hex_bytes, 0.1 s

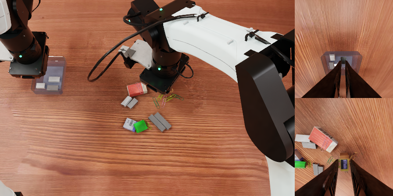R 43 677 313, 0 100 -1, 56 1 83, 29. L -245 666 345, -1 100 5, 2 -5 100, 12. Camera 701, 1 92 38, 100 -1 0

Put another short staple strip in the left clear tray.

800800800800800800AC9800800800800800800F1E
